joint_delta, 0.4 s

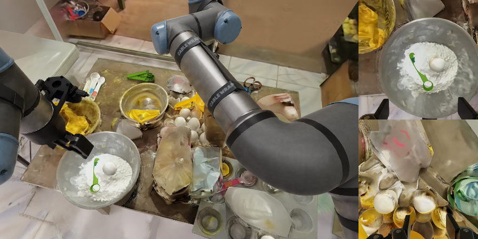R joints -61 -145 -38 -96 89 -10, 766 -37 110, -11 -9 -99, 63 -77 0, 49. L joints -71 -72 -120 -75 88 32, 395 289 222, 7 -2 -100, -23 -97 0, 88. Camera 158 2 741, 56 4 -83, 8 -100 0

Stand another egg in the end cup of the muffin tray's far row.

R501496485518499496501
